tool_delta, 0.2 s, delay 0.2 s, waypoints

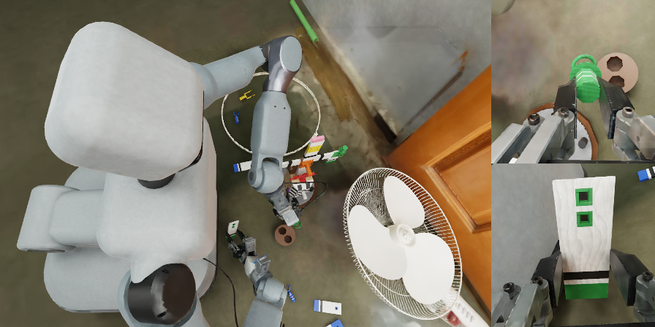R -56 1157 172, -48 44 75, 87 35 35, 42. L 181 1037 198, 42 87 -26, -86 28 -43, 17. Camera 1290, 0 93 38, 100 0 0

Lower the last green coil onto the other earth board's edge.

R500500500500500500458 L527495475490511515483
